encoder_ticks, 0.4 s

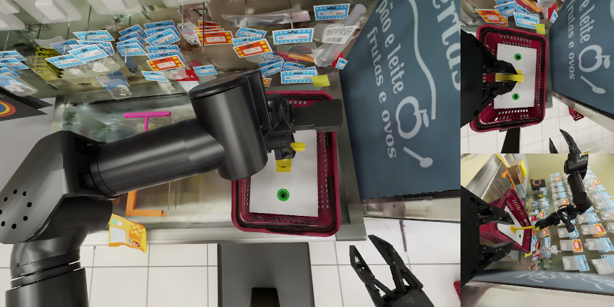R joints 77 -37 -10 -125 -25 -41 10, 216 -240 263, 89 45 -13, 44 -89 -6, 47. L joints -95 15 -87 -94 50 69 -41, 451 -84 291, 0 -32 -95, -100 4 -1, 18. Camera 296 -6 882, 24 12 -96, -1 -99 -13
2929,1625,1936,630,1767,1581,2159,47,968,2224,1057,982,2620,2828,1580,18

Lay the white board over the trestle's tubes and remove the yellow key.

2929,1625,1936,630,1767,1581,2159,47,979,2224,1053,983,2616,2823,1589,0
